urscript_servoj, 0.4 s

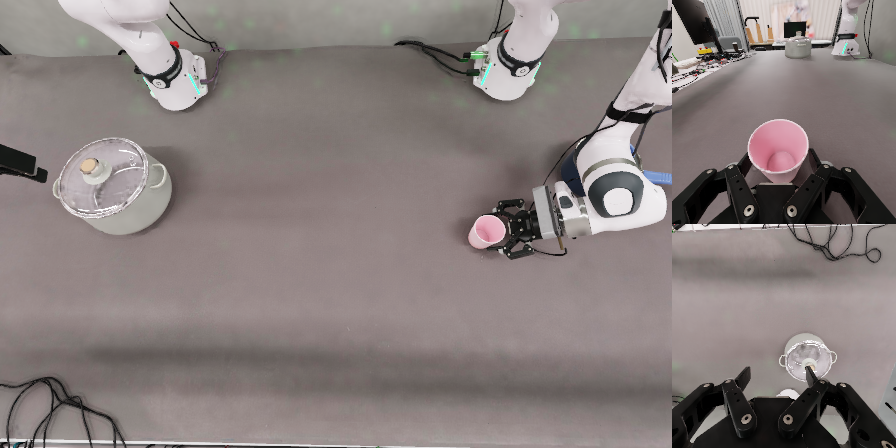R joints -3 4 4 -89 2 84 2, 537 -504 451, -15 4 -99, 0 -100 -5, 89. L joints 5 33 1 -123 -70 118 153, 508 386 47, -1 -83 -56, -100 1 0, 88. Camera 802 32 935, -35 -4 -94, 0 100 -4
servoj([-0.0532, 0.0620, 0.0661, -1.5537, 0.0376, 1.4686, 0.0278]) # right
rq_move(0) # right
servoj([0.0935, 0.5774, 0.0147, -2.1459, -1.2191, 2.0603, 2.6724]) # left
rq_move(1) # left

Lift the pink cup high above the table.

servoj([0.0918, 0.5852, 0.0139, -2.1410, -1.2194, 2.0716, 2.6716]) # left
